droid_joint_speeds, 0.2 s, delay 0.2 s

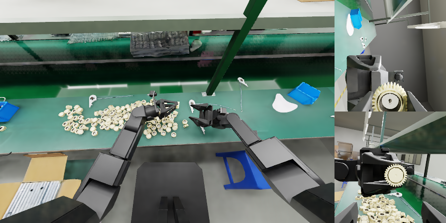R joints -13 25 24 -72 12 57 -63, 467 -95 204, 13 93 35, 97 -19 14, 59. L joints 5 -7 -18 86 99 -11 -58, 487 -14 229, 25 -96 11, -15 7 99, 30. Torso joints 22. Base. Camera 218 24 641, 50 0 -87, 0 -100 0

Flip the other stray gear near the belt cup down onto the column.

[0.00, 0.00, 0.00, 0.00, 0.00, 0.00, 0.00, 0.40, -0.06, 0.00, 0.00, 0.00, 0.00, 0.00, 0.00, 0.77, 0.000, 0.000, 0.000, 0.00]
